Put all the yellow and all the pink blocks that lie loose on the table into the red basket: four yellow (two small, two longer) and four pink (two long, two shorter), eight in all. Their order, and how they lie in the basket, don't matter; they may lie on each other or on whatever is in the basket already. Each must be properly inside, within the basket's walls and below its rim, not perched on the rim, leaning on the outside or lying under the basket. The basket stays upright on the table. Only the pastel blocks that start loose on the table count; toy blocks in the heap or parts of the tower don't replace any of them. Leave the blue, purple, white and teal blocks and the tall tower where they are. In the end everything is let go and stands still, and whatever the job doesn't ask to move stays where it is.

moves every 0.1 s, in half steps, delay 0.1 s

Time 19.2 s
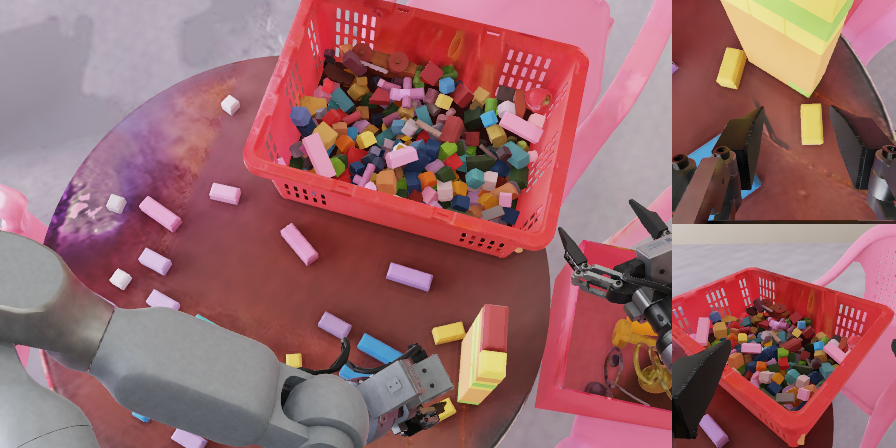C567 R580722351463525590593501538099e610735199 L538779301552582526545500410045e419684308

L505590482e513584492
L498562500e496564485
L496542499
L497518504
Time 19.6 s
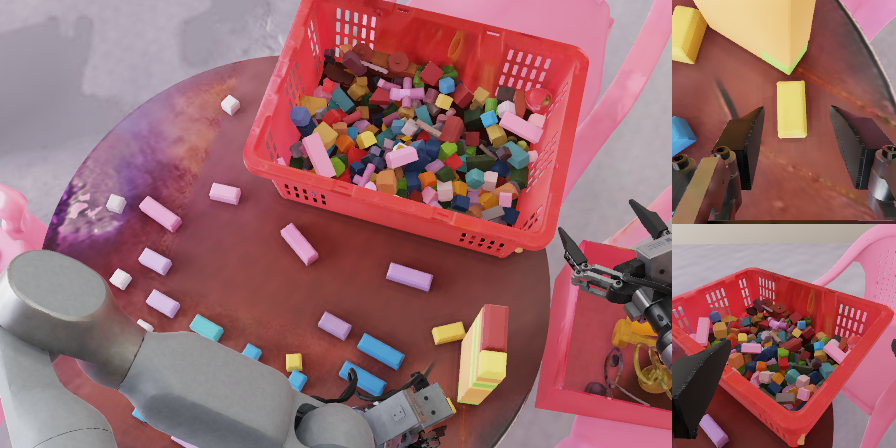C567 R580722351463525590593501538099e610735199 L538792299551582526545500411045e423696308

L498508502
hold
hold
L500516500500498500500
L502530500
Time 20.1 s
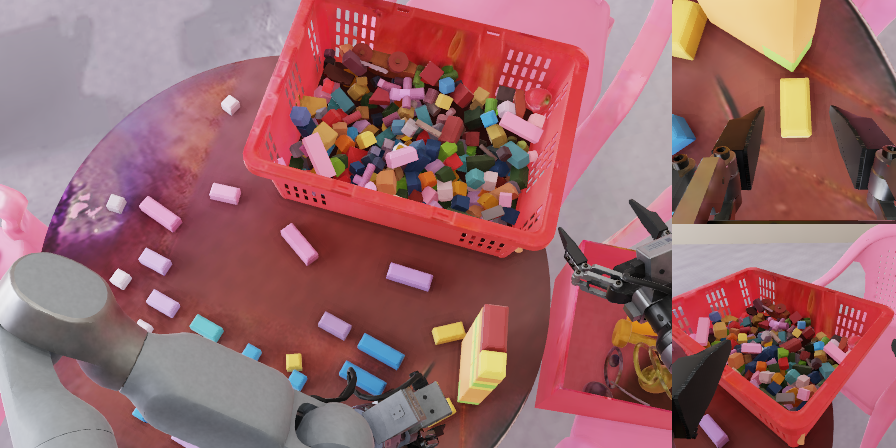C567 R580722351463525590593501538099e610735199 L539793299551582526545500411045e423698308

L504540503
L505542505e500540488
L501530504500498500492e494538485
L500520502498496500492
